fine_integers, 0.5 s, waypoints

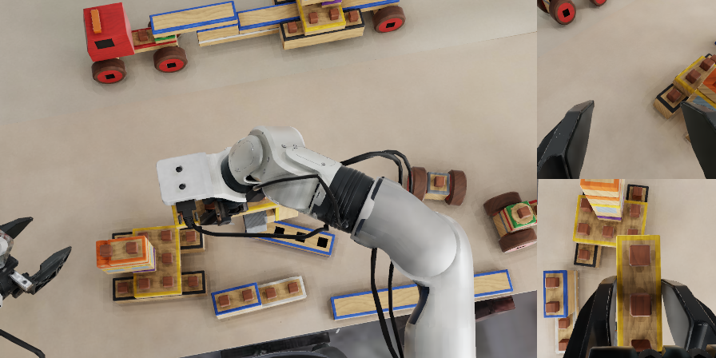R 300 77 144, -7 48 -88, 99 13 -1, 31. L 287 281 120, 65 -56 -51, -65 -76 0, 62. Camera 70 17 929, 31 -3 -95, -10 -100 0
29990,7677,14374,-18001,-20430,-4529,3098,28695,28147,11995,23102,-8584,13191,6161

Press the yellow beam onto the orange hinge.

29525,13256,16023,-18907,-19771,-4797,0,28692,28159,12004,23103,-8594,13192,6179
